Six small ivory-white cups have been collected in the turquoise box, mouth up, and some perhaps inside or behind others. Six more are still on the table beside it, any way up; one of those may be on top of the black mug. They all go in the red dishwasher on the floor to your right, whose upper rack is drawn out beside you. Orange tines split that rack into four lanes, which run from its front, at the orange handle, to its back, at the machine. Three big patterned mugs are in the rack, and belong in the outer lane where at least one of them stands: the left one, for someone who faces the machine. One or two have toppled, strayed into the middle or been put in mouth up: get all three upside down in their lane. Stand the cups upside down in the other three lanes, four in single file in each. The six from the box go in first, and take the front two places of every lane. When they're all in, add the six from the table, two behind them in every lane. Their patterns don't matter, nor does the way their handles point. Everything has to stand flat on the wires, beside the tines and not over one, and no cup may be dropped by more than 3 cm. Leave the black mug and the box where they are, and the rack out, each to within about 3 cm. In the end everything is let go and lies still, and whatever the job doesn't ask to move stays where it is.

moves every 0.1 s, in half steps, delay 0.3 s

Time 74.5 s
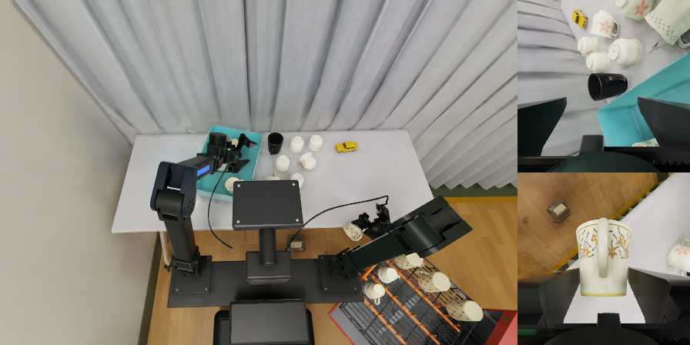C563 R602734307463585538424449540054 L496708381568559543456580459084

R546516441511488480490 L475544504490498527500
R546514439510488477490 L475544502490498527500
R544514438510488477490 L476544500490498527500
R541514438509488479490 L476542498490498527500
R539514437509486481490 L476542498490500527500
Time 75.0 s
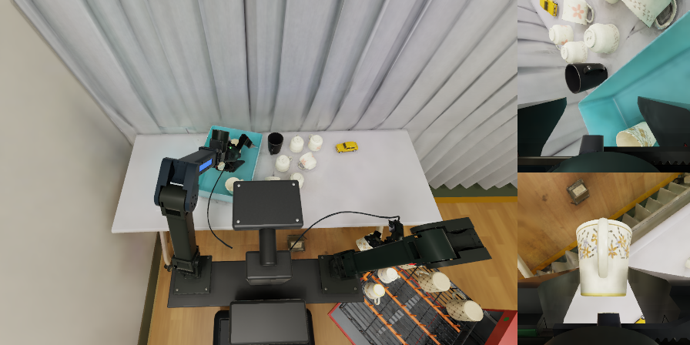C563 R613738295474585545416457533054 L492715383558571541445570455084

R537514437509486481490 L474540496492500527500
R533514436511486484490 L472540496492500527500
R528512438510486485490 L472538496492500527500
R526514439512486486490 L471536493492500527500
R524514441514484486490 L471532491491502529500
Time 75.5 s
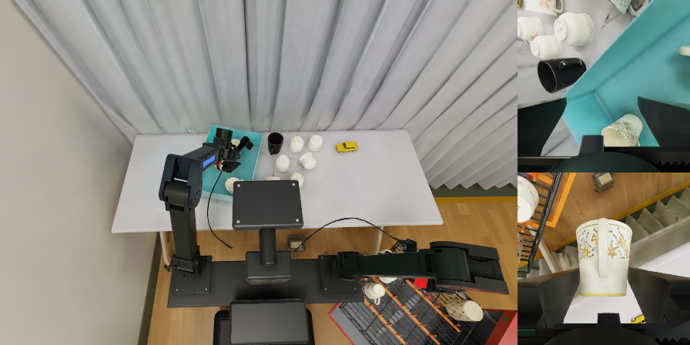C563 R625742278486584552408470524054 L488722384544582537432557453084

R523514443516486488490 L471530491491502529500
R521514445518486489490 L471526489493502529500
R517516444520486487490 L472522487494502527500
R513516445520486487490 L472518487496504528500
R508520449522486487490 L470512487496504528500
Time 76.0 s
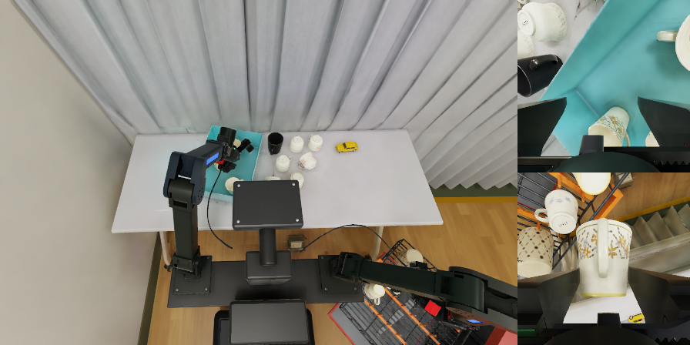C563 R633747264492581558403479515054 L484726384531589534423544453084

R506526450522486487490 L470508487495504530500
R502526452522488487490 L470506487496504528500
R499534457522490487490 L468502485497504528500
R496540463522490487490 L466500484497504528500
R491544468522492489490 L468496485497504528500
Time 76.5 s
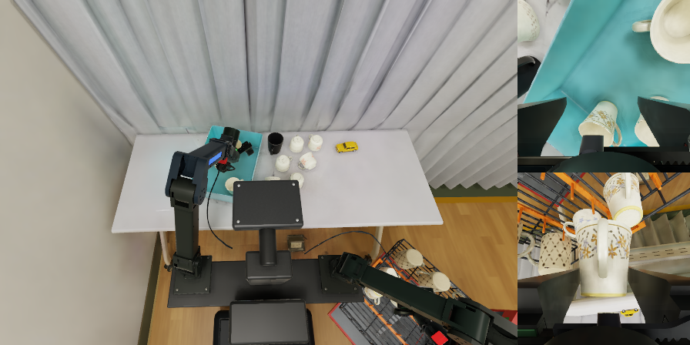C563 R639755248497574568400492505054 L480727382516593532415530457084

R490546486515494494490 L468500483497504528500
R489546502510496500490 L468502485498502526500
R490542511508496503490 L470504485496502524500
R492534509506498503490 L472506485496500522500
R493524507506498503490 L478504486495500517500
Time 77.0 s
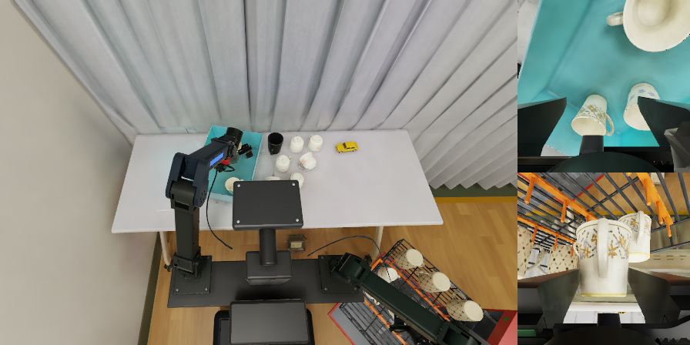C563 R639768240501567575400501500054 L476725381502594534409516461084

R493518507506500503490 L480504487496500513500
R491514507505500505490 L480504489496500513500
R491512507505500505490 L479504491498498512500
R491510507503500505490 L482506489496498512500
R489510508503500505490 L483504491496498512500
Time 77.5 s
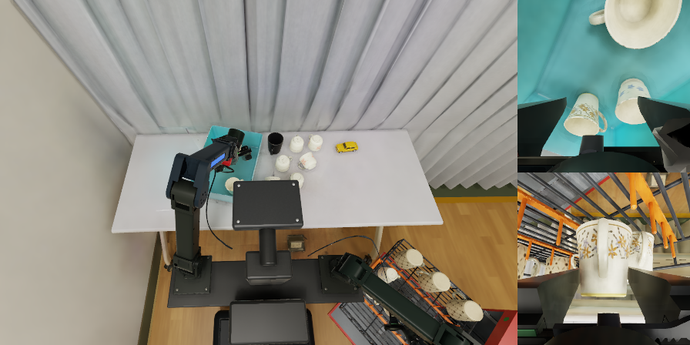C563 R640776240501566575400502500054 L473726379494594533408508463084

R489510506505498505490 L483504491496500512500
R489510506505498505490 L481506491496500512500
R489502508505500507490 L484506489496498510500
R487496508505500507490 L485506490496498510500
R489494508505500507490 L487504492497498508500
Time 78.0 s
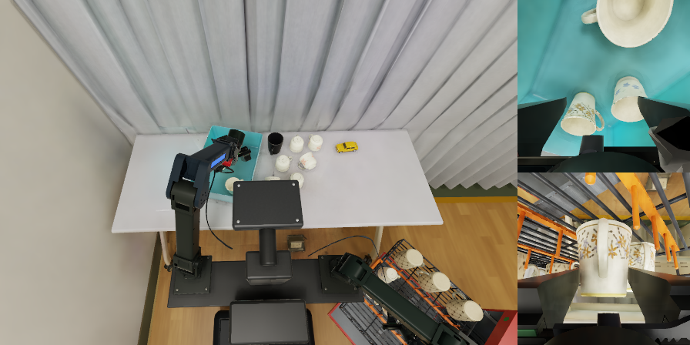C563 R640780240501566575400503500054 L472726379491594533407504463084

R489494508505500507490 L487504492497498508500
R489494508505500507490 L487504492497498508500
R489494508505500505490 L491504494497498506500
R489496506503500505490 L495504495
R493496505 L496502497
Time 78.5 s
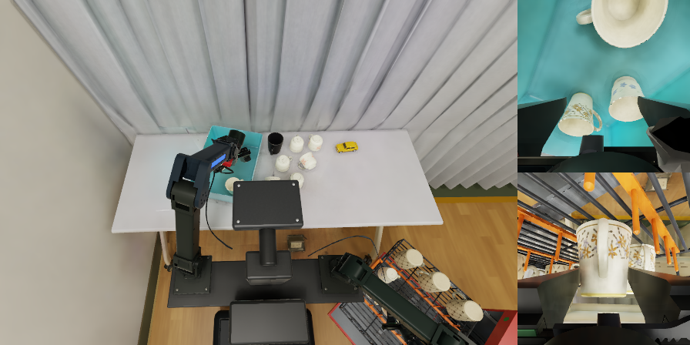C563 R640780240501566575400502500054 L470726378488594533407501463084

R495498503
hold
hold
hold
hold
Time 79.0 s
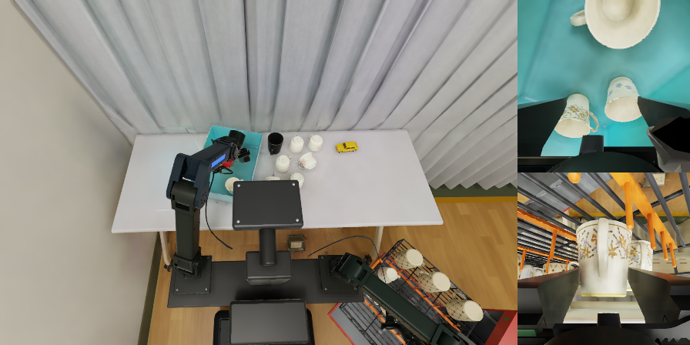C563 R639779241500565576400500500054 L470726378487594532407500462084

hold
R500500500500498500522 L477496515
R500500500500498500522 L456492531
R500472500500498500517 L442500543
R500448498 L442510543
R503446496 L460514532
R502450498 L485526520
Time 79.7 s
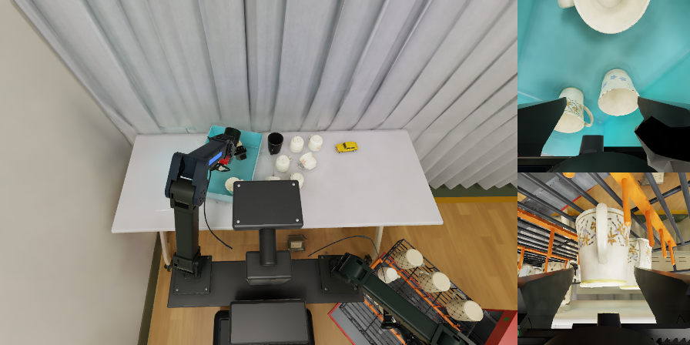C563 R638778242499564577400499500073 L462725383486594532408499461084

R497450504500500502500 L500540514
R496444522496502512500 L504544511
R494442538495504519500 L502538511
R497464530495502515500 L503522509
R496474528493504517500 L503518509
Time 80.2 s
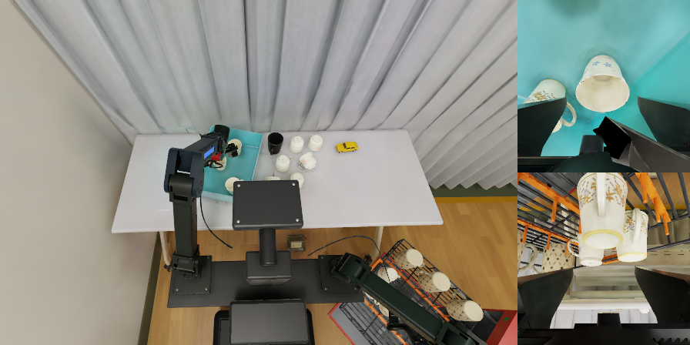C563 R638764243498564577400497500073 L457733387486594531408498462084

R488472537490508523500 L503518507
R488466551487508528500 L501514504
R487468555487508528500 L503504505
R481470554487510528500 L504500503501502496460
R479472553485510528500 L504500503501502496460
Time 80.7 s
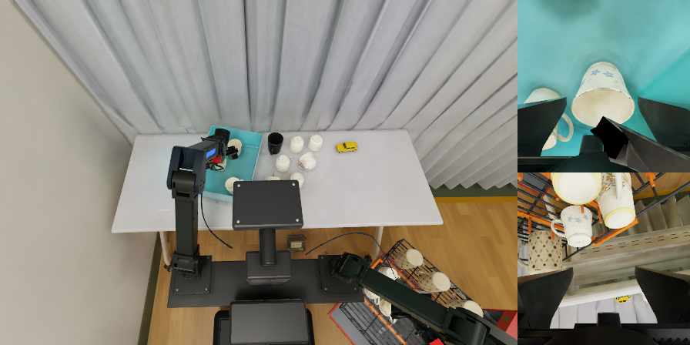C563 R634753255487567573403476505073 L456738388486594531408499462084

R479472553483512528500 L504500503500500498460
R477474553483512528500 L502500502500500498460
R481478543484510524500 L504470501500500498460
R484482536485510518500 L504440501501500496460
R487486528488508514500 L504426503
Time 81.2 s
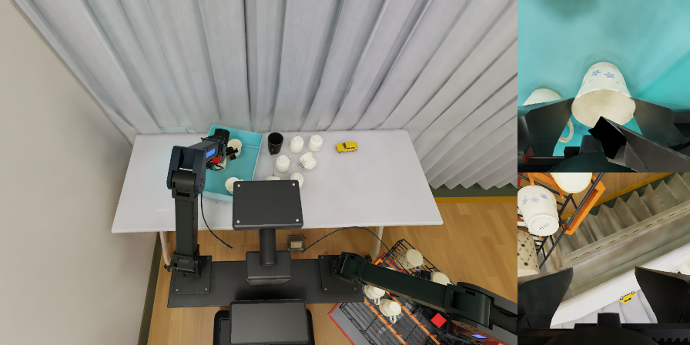C563 R628745270475569568412454514073 L456738388487594531407499462065

R482482536487508516505 L517432505503500482490
R476476547485510520505 L529446495501500468490
R473472552482512521500 L540458492499498459490
R473472552482514521500 L543464497501498458490
R473472552483514519500 L545470497499498457490
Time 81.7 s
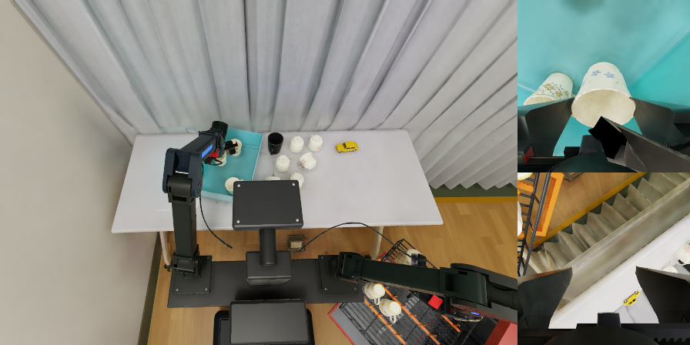C563 R621739279467570563422443523077 L460726388497595531408509463065

R473470554483514519500 L547470498499498455490
R473468554485514518500 L547468499499498455490
R471468554485516518500 L546466501501498456490
R467468553487516518500 L548464504501498456490
R467466555487514518500 L548464506499500455490
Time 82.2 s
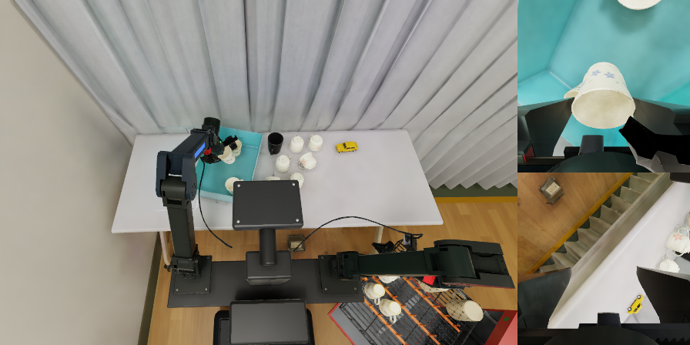C563 R612732292458573555436434538078 L468720387527592530416537460065

R465466553487514518500 L548464506499500453490
R461468552485514520500 L547464508498500453490
R457470550485514520505 L547466508495500455490
R455470550485514518505 L546468505493502454490
R456470548485514518500 L546466505493502454490
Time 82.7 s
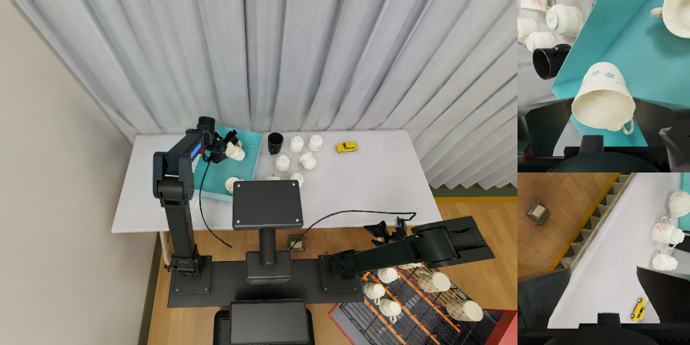C563 R602724304451572549451430552078 L478714388555578529434562457065

R454470545485514518500 L548466504491500454490
R451470543485514518500 L551468500489500456490
R449472542485514518500 L554472495487502455490
R449472542483516517500 L562480480482498461490
R449470542483516517500 L568484468481496467490
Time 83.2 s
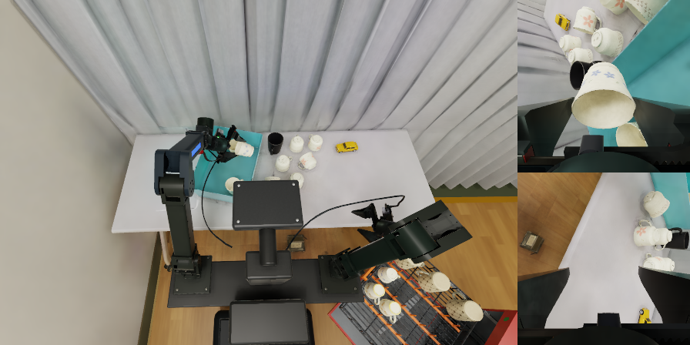C563 R588717314443570543467432566082 L488709389577559525458576451065

R455472539486514514500 L566482468482496473490
R453472537486514514500 L558474465489492478490
R451470539486514514500 L554474456491488482490
R449468540487514516500 L552476454492486487490
R449464542487516516500 L544472452494488487490
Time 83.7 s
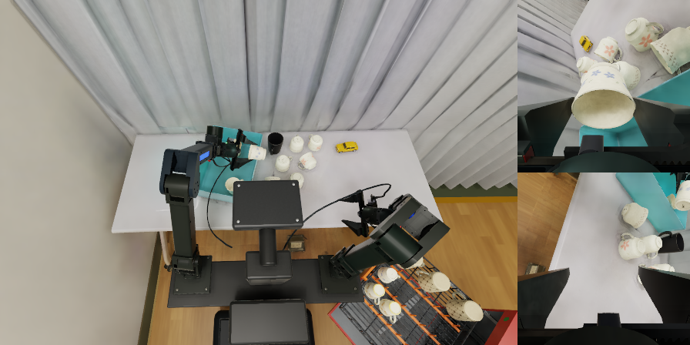C563 R574710321436567537483440578082 L501710381587545521477574437065

R449462540487514516500 L537470449496488485490
R451460541489514516500 L533468447498490486490
R451460541490512515500 L532466442503500484490
R447456540492512515500 L528464442505510481490
R447456538492512515500 L524464439505514481490
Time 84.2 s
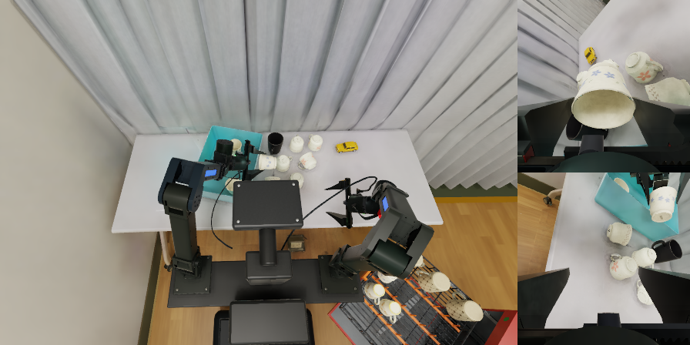C563 R558701328429562533500453588082 L511707365588539527491570429065

R448460534493510515500 L526466437505520481490
R452466531494506513500 L528468442507522481490
R459470528498504512500 L522474451509520483490
R468474525501504508500 L519476458508516485490
R480478523503504505500 L513478470506512489490
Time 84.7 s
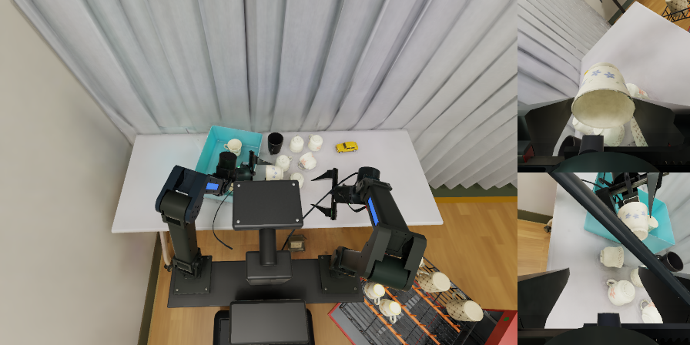C563 R544694332423556530510465593082 L517703352595527518492572431065

R482486521 L512482474504510490490
R483490519506502501500 L512486478503508492490
R487494520508502501500 L512486478505508493490
R489496518506502501500 L509488479503506492490
R489494518508500499500 L509488479503506492490
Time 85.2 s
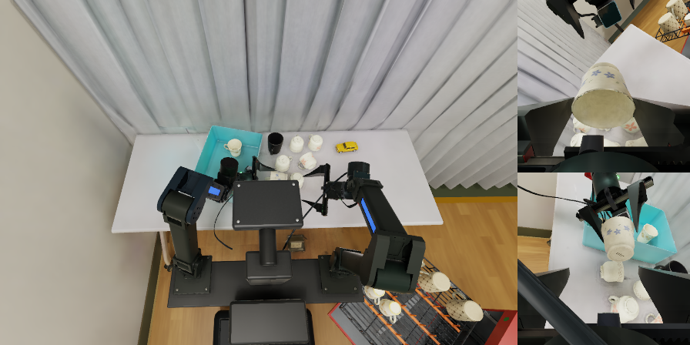C563 R539692334421554529513469594082 L519701347597522513492573433065

R487494518508500499500 L509486481503506492490
R487494516508500499500 L509486481503506494490
R495494515508502499500 L506488487503504494490
R501494516509502497500 L504490490505504497490
R504494515509500497500 L501490496505502497490
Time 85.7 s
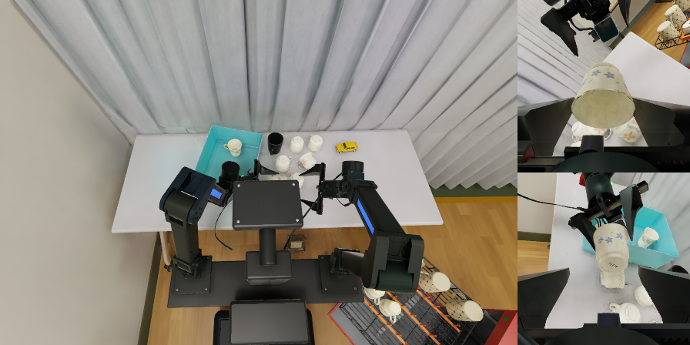C563 R535692335420552528514470595082 L521700343598519511493574433065

R504494515509500497500 L501490496
R502492514511500498500 L503490496
R504490515511500496500 L503490496
R502492512509500497500 L503492496
R501496506 L501494496
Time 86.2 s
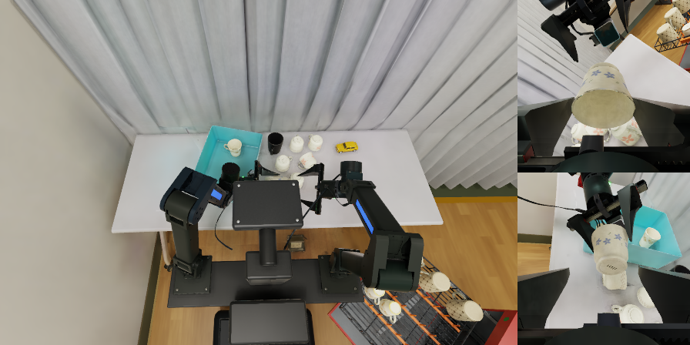C563 R535692336420552529514470594082 L521700342598518511494574433065

R501498504 L501496496
hold
hold
hold
hold
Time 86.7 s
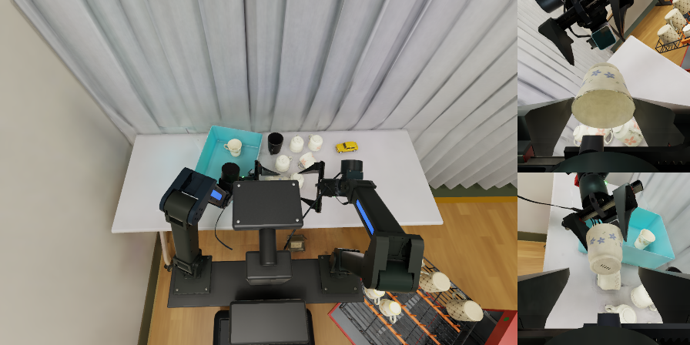C563 R535691337420552530514468594082 L521699342598517510494575434065

R478516509
R457530517
R448538522
R449536524
R460528520
R473520516
R487510508
R496506501
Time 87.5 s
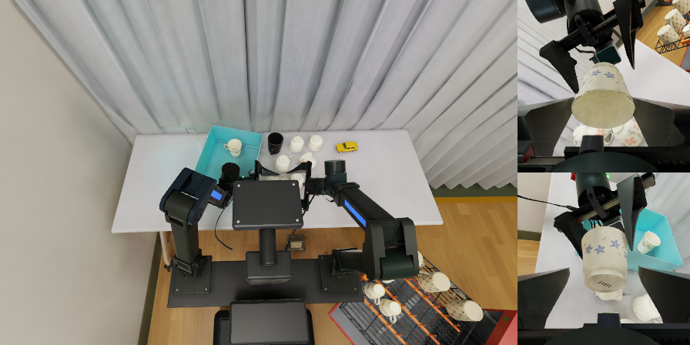C563 R524699342420552530513466593082 L521699342598517510494575434065

R500504498498502500460
R501504496498502500460
R499504496498500500460
R500502498500500500460
R500502498500500500460
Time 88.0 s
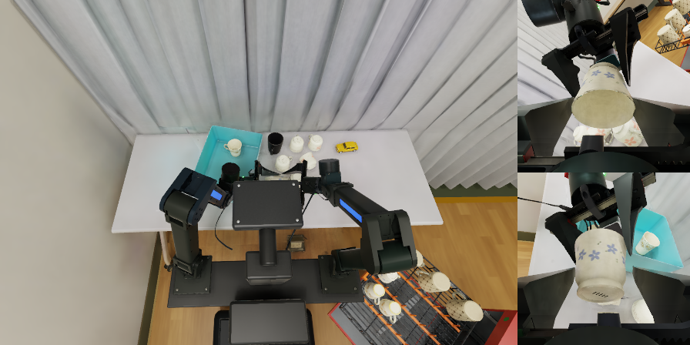C563 R522700342420552530514467593058 L521699342598517511494575434065

R500502500500500500460
L500502498500502500521
L500502498500502500521
L470496497500502500517
R498496498 L441494503
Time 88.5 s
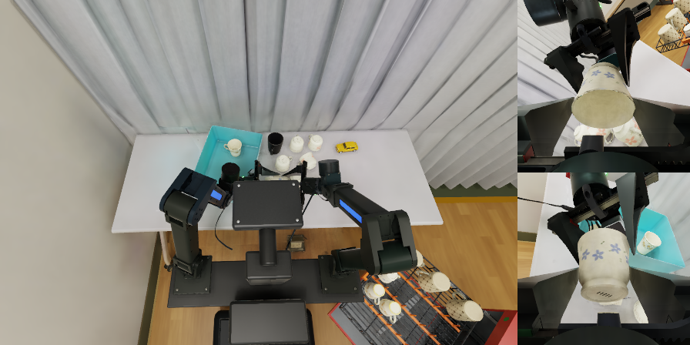C563 R522700342420552530514467593058 L521699342598517510494575434067

R524500490503498496490 L437498504
R552504480508496491490 L449504502499498506500
R567520476508492485490 L467510505501500508500
R565530474511486482490 L476514512501502508500
R563532476513486480490 L481516515500502510500
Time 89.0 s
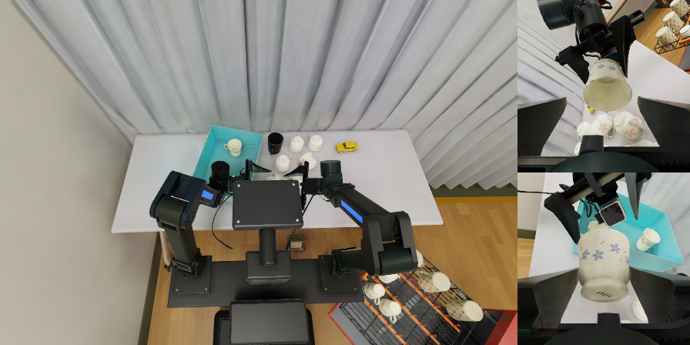C563 R530701341423555533513464592058 L510697342598517509493576435084

R560528477515484480490 L485516516502502511500
R562530478516484478490 L490518515502502511500
R563534476514484476490 L492516515502502511500
R563532474514484476490 L492518515500502510500
R563530472514484478490 L491518517500502512500
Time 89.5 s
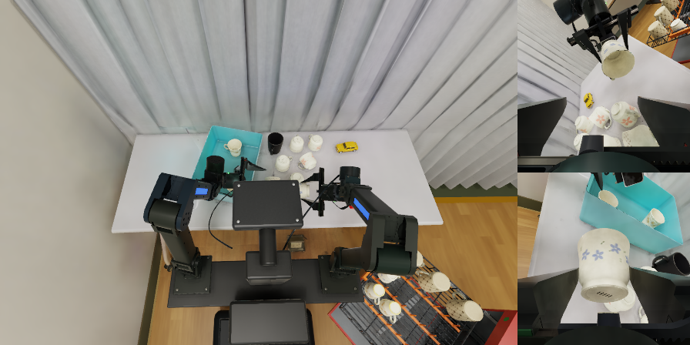C563 R546709336430564532499454589058 L507698345597523507486576437084

R564530470512482478490 L492518515500502512500
R562528466512482478490 L492516515502504512500
R563526464512484478490 L492518515502504512500
R560526465510484477490 L492518513502504512500
R557528459507486479490 L492518513502504514500
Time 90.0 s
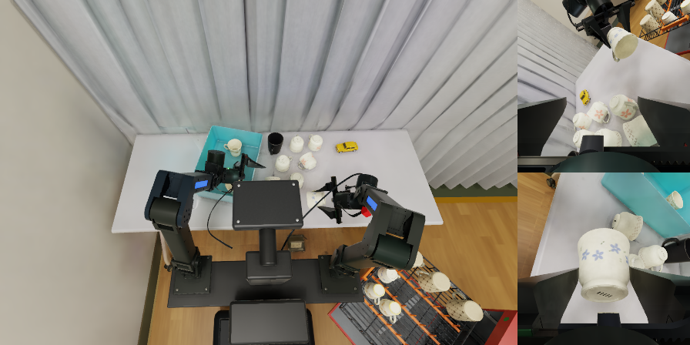C563 R562716331440573533481447583058 L506700348596529503479576439084

R556526454507488479490 L492518513502504514500
R556526454507488479490 L492518513502504514500
R554526454505488481490 L490518511499506516500
R552524452505488481490 L488516512501506516500
R550524451505488481490 L488516510501508516500
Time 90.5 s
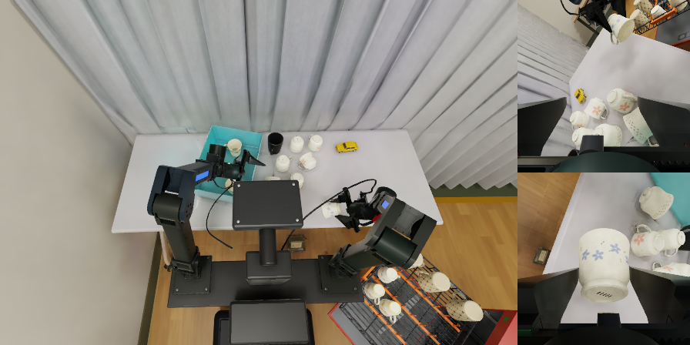C563 R576722323450579535467445577058 L506701351594535499471576442084

R549524449503490480490 L488518510501508516500
R549524449504490478490 L486518510501508518500
R548524451504490478490 L484518510501508518500
R548526451505492479490 L482518513501510520500
R549526449505492479490 L480522513502512523500
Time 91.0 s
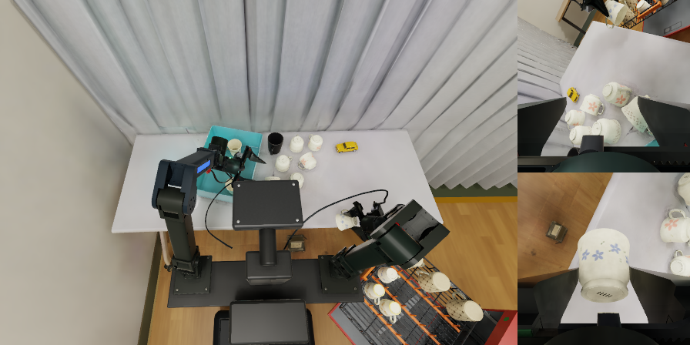C563 R590728313463586536454449573058 L504702355590544494460575447084

R546524451505492479490 L478524513502512523500
R548524453505492479490 L476526510502512525500
R548526453505494479490 L474526512502512525500
R548526455506494477490 L474528510502512525500
R549526457508492475490 L472530508502512525500
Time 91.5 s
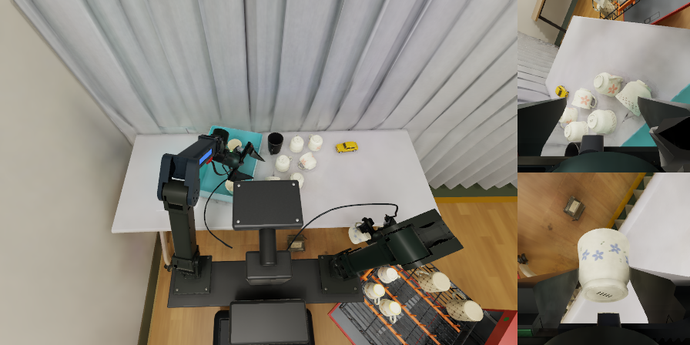C563 R605735300480590540443457570058 L501705360581557488444570455084

R551526458510492473490 L472530508502512525500
R551524460510494473490 L472528508502512525500
R551522462513492472490 L471528505504512525500
R553520462513492472490 L471528503504512525500
R548518465513492472490 L473528502502512523500
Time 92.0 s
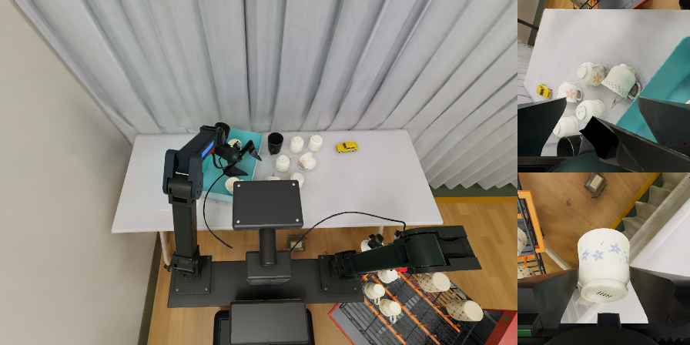C563 R616741289497590543435466567058 L497709364571568485432563463084

R541518460511492471490 L475528502502512523500
R536520453509492471490 L473528502504512523500
R534520451506492473490 L473526502504512523500
R523520447504492474490 L471526501504512525500
R513520443502492476490 L470526499506512525500
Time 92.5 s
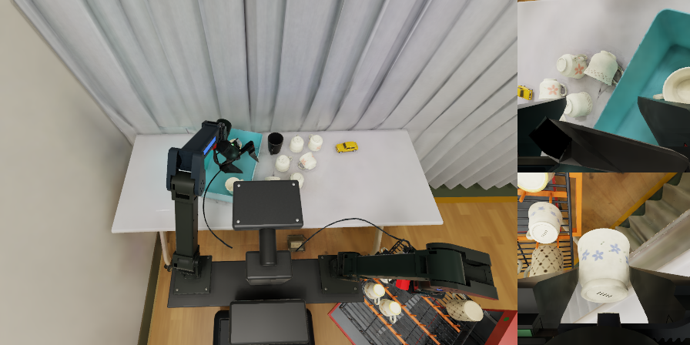C563 R628748276516587547426479564058 L492714366558580484419553475084

R505520442500492478490 L470524499506512525500
R493518444499490484490 L469522501506512523500
R483518445498490488490 L469522501506512523500
R474518447497492491490 L469522501506512523500
R461518453497490495490 L469520501506512523500
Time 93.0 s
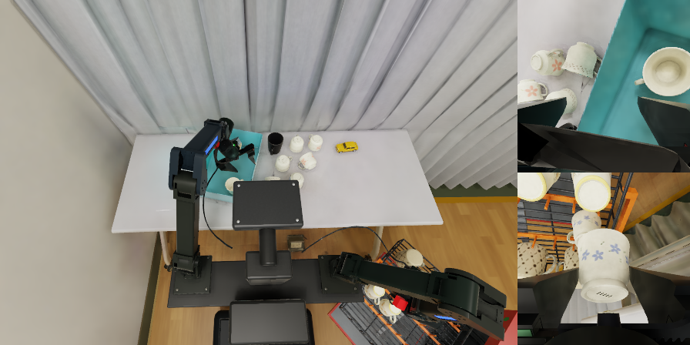C563 R631754259529585544421496561058 L487717368544589486410542486084

R450518455496490499490 L467520501506512523500
R446518457498490502490 L467518503508512524500
R439518464499488504490 L467518501508512524500
R434518471501488504490 L467516501509512522500
R431518477503488505490 L467512501509512522500
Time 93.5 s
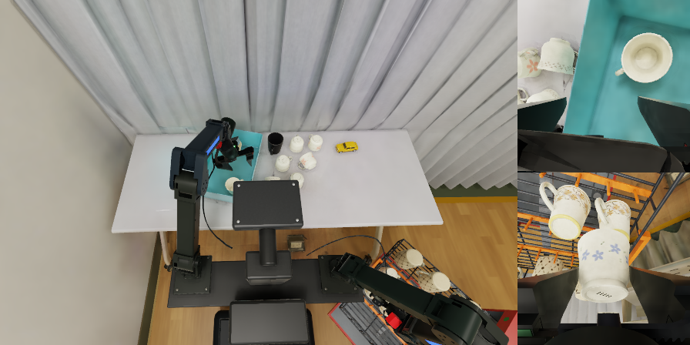C563 R624758245531586540419503558058 L483720369531595489405530495084

R434526485507488507490 L465512502509512522500
R435532491507486507490 L467512503508514524500
R456546507509490506490 L469512505509514522500
R477550517510494504490 L471510503507512521500
R491546519508496501490 L473508504505510519500
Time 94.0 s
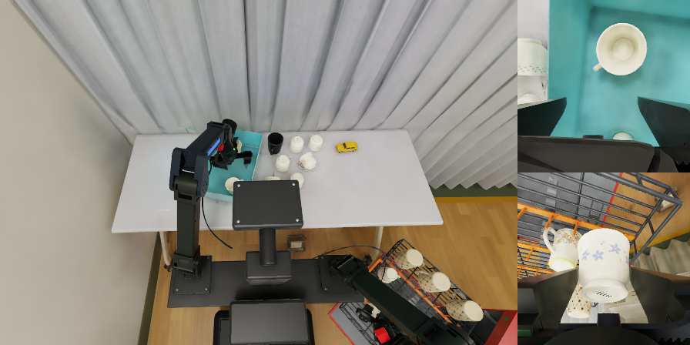C563 R611765235526588539415503552058 L477723370517598495402517507084

R493536515506498501490 L477508502503508517500
R493522515506500501490 L482506501500504512500
R493516517508500501490 L482506499500504510500
R493516517508500501490 L482506499500504510500
R493516519508500501490 L484508499500504510500
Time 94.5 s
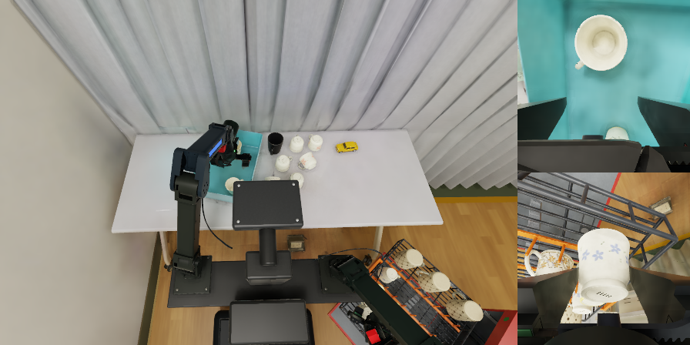C563 R609776234525588540413502549058 L474724372507600499401508514084

R493512519510500502490 L484506499498502510500
R493510519510500502490 L486506498498502510500
R493510519508500501490 L486506498498504510500
R492510523510500502490 L484508497498504510500
R493506521510500502490 L486508498499502508500
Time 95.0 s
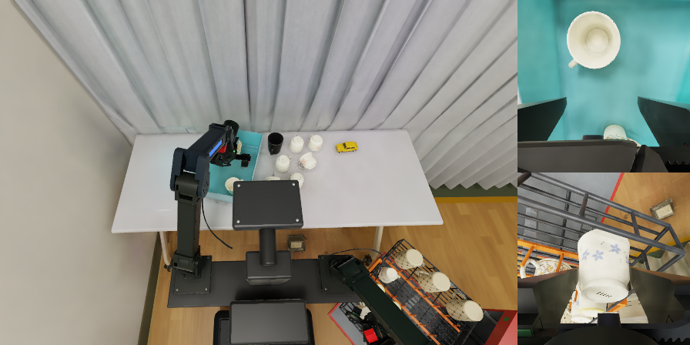C563 R609780234525588540413502549058 L473725373504600501402504517084

R493500519508500501490 L488506496499500508500
R493496519508500501490 L489506494497500508500
R493496521510500502490 L489506494497500506500
R492496523510500504490 L489506494497500506500
R492494523510500504490 L490504496
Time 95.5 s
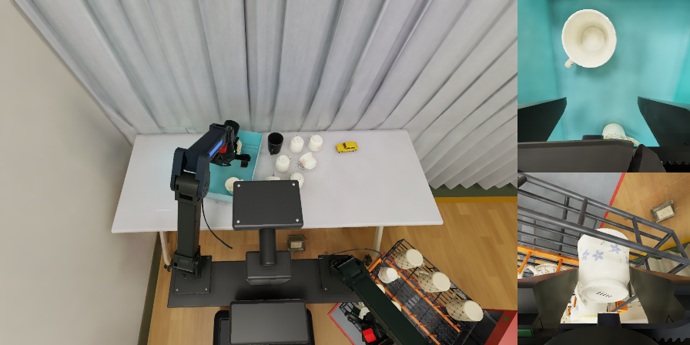C563 R609783234525588540413502549058 L472725373503600502402502519084

R493496519508500501490 L492504497
R498496514 L496502497
R501498508
R501498504
hold
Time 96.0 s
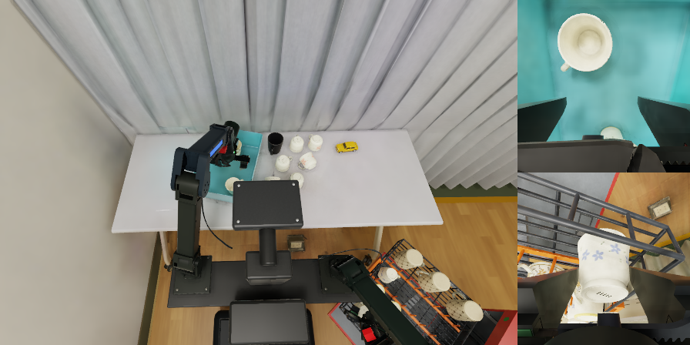C563 R608782236524587542413500549058 L471726373500600500402500519084

hold
hold
hold
R500500500500500500522 L506496473
R500500500500500500522 L515494448498500500500
R500474500500500500517 L521498434
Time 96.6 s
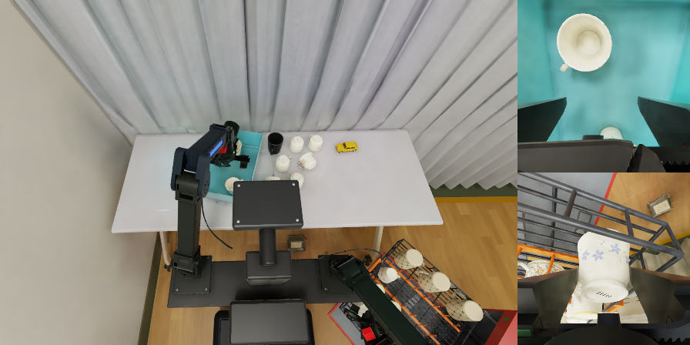C563 R608782237524587543413500549058 L471726373500600500402500519084

R498448498 L519506434
R501446496 L515508448
R500450500 L509522479
R499448504499500504500 L506538499504498499500
R513456522497502516500 L503546505
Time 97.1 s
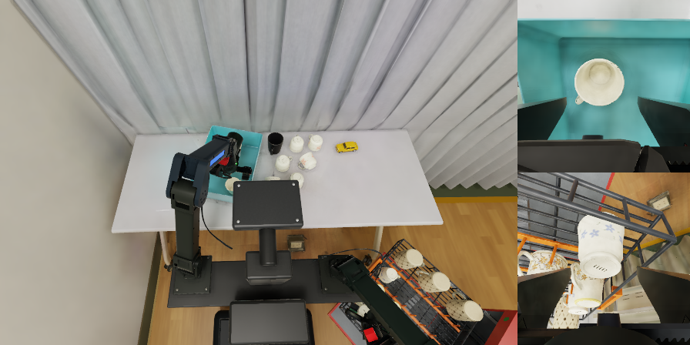C563 R608773237525587543413500549078 L474727357499600498402500520084

R522468540496502526500 L504544503
R522482552493504531500 L503532505
R520490550489508531500 L503524505
R520494552485510530500 L504512503
R520496554483510530500 L502506500
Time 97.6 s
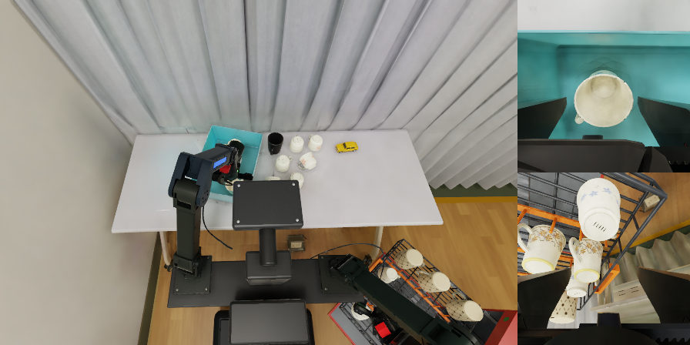C563 R612765245514589543413491548078 L474736357499600499402500520084

R515494555481512527500 L502500500502498498460
R513490557479514527500 L502500500502498498460
R507484556480514525500 L502500500500498498460
R501478557480514523500 L502498500500498498460
R492476547482512521500 L502468502502498498460
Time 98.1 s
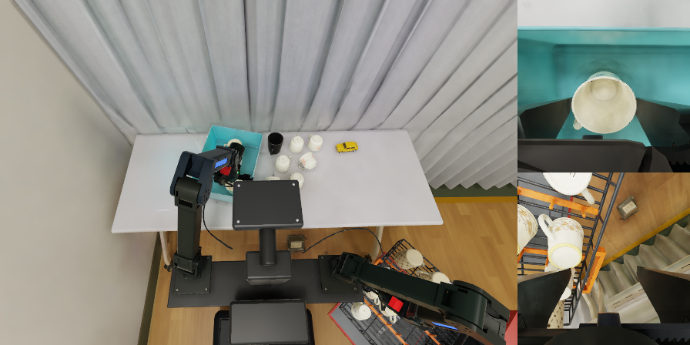C563 R615762262494594534418476552078 L474738357499600499402500520065

R490476539485512518500 L502438502502500498460
R491478529486510514500 L502428502
R486472534485510516500 L503446505504502488490
R481464542485510520500 L503464505505504479490
R477456543486510522500 L509476509509506471490
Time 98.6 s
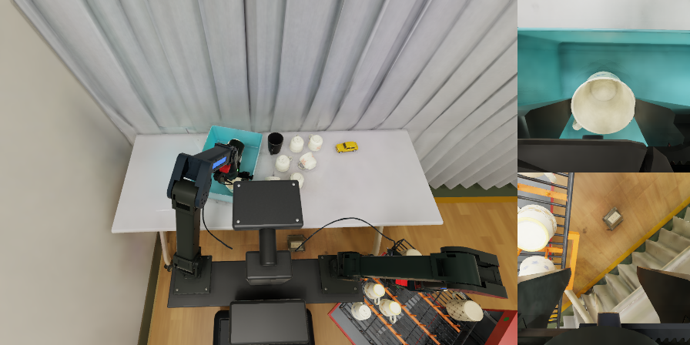C563 R613757275480595526426468559078 L474729358500600502402500519065

R475454543487508520500 L512480514513508472490
R473454542487508518500 L514484516515508472490
R471452544487508518505 L516482517515510472490
R469452544487510518505 L513482518517510472490
R469452542487510518500 L514480516519510473490
